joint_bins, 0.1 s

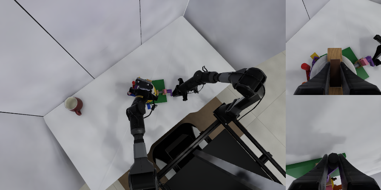R joints 12 105 -38 67 32 76, 268 -148 41, 11 52 -85, -83 52 21, 17. L joints -32 104 -79 -34 32 51, 387 -5 210, 37 -59 -71, -85 -53 0, 16. Camera 240 140 1022, 15 -12 -98, -63 -78 0

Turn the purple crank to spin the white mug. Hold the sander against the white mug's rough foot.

128 126 127 125 128 132 4 128 128 128 128 128 128 0
